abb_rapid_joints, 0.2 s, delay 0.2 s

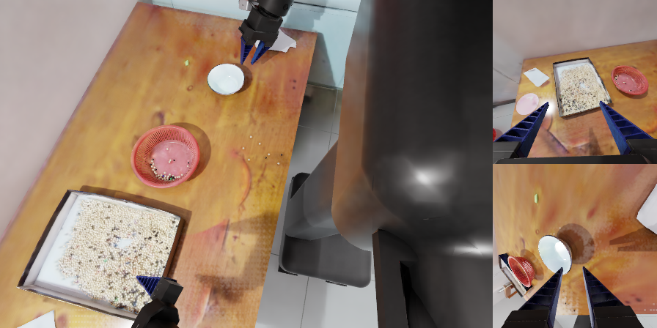R joints -3 -96 43 -110 -116 15 -53, 269 -356 72, 38 31 -87, -67 -56 -49, 40. L joints 25 36 26 -143 56 59 96, 340 315 227, 78 -22 -58, -26 -96 1, 103. Camera 159 193 689, 7 -33 -94, -98 -20 0
T_ROB_R: MoveAbsJ [-2.7,-96.2,43.5,-110.3,-115.9,15.4,-52.9], vmax, fine, tool0;
T_ROB_R: g_MoveTo 39.8;
T_ROB_L: MoveAbsJ [25.4,35.8,26.1,-142.7,55.8,58.7,96.1], vmax, fine, tool0;
T_ROB_L: g_MoveTo 103.4;

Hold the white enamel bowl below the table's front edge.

T_ROB_R: MoveAbsJ [-11.8,-89.3,51.6,-106.4,-102.8,15.8,-41.6], vmax, fine, tool0;
T_ROB_R: g_MoveTo 39.7;
